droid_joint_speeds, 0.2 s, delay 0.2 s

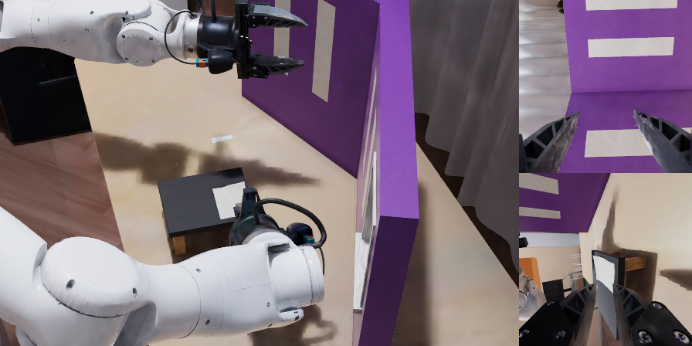R joints -22 -41 -12 -67 131 50 28, 456 -101 100, 8 90 -43, -6 -42 -90, 20. L joints 59 -54 -49 -96 45 9 -7, 614 65 289, 88 -47 0, 0 0 -100, 69. Camera 196 -908 1033, 24 67 -70, 94 -34 1

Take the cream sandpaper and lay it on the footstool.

[0.23, 0.27, -0.01, -0.38, 0.29, 0.00, -0.31, 0.36, 0.00, 0.00, 0.00, 0.00, 0.00, 0.00, 0.00, 0.19]
